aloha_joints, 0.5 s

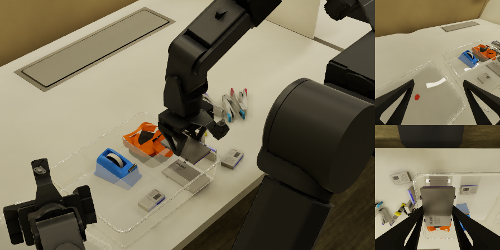R joints -88 -2 114 -83 12 66 -11, 392 49 98, 0 0 -100, -1 100 0, 55. L joints -4 -40 15 97 47 -32 -41, 422 380 147, 80 -37 -47, -42 -91 0, 99. Camera -284 756 949, 53 -56 -63, -73 -69 -1
[-0.065, -0.705, 0.267, 1.688, 0.825, -0.550, -0.717, 0.99, -1.539, -0.031, 1.982, -1.455, 0.202, 1.148, -0.199, 0.55]

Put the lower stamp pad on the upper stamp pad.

[-0.065, -0.705, 0.267, 1.688, 0.825, -0.550, -0.717, 0.99, -1.504, -0.026, 1.965, -1.443, 0.251, 1.163, -0.213, 0.43]
